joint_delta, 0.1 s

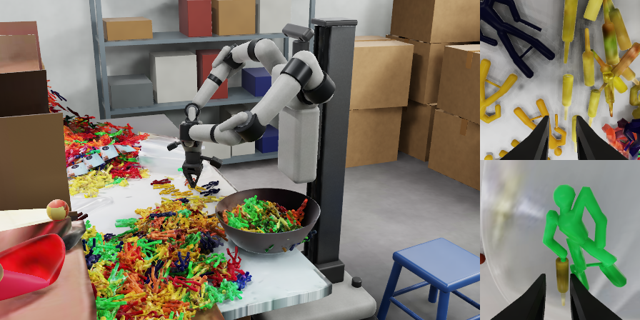R joints -52 74 -84 -90 115 36 15, 279 -371 29, 4 13 -99, -32 -94 -14, 18. L joints -47 3 -70 -78 -55 -48 -74, 350 -126 55, 1 0 -100, 43 90 0, 21. Camera 853 1689 836, -33 -88 -34, -93 36 0

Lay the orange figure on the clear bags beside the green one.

R500500500500500500500502 L507497500511485495511499
